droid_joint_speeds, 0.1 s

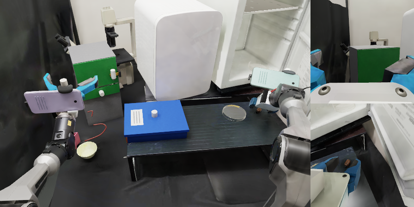R joints -25 86 -70 5 30 132, 434 -481 176, 67 -35 -65, -46 -89 0, 53. L joints -3 85 -50 -5 -43 144, 526 253 332, 96 -4 28, -4 -100 -2, 135. Camera -219 32 744, 79 -9 -61, -12 -99 -1

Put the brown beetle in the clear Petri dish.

[0.00, 0.05, 0.10, 0.03, -0.14, -0.04, 0.61, 0.00, 0.00, 0.00, 0.00, 0.00, 0.00, 0.00]
